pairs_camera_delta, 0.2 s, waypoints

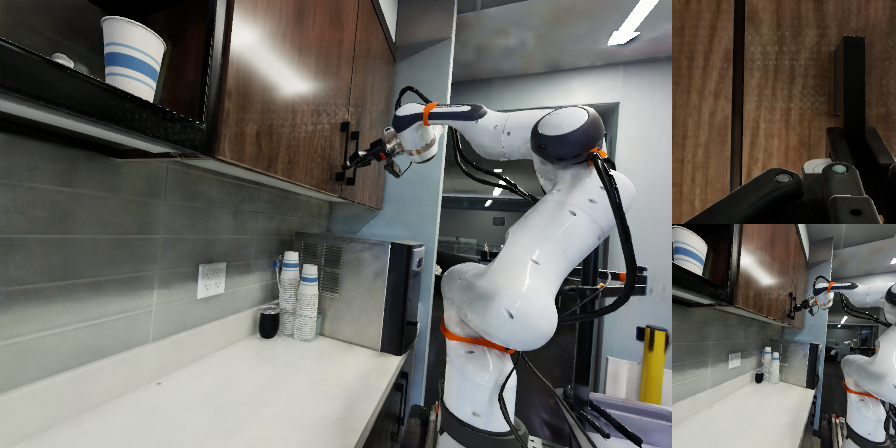R 35 -210 1042, -86 34 37, -41 -4 -91, 11. Camera 492, 9 -100 1

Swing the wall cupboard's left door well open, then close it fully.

position x=+32 y=+3 z=-19 rotation rx=-0.3 ry=+3.6 rz=+0.0 grip=-11
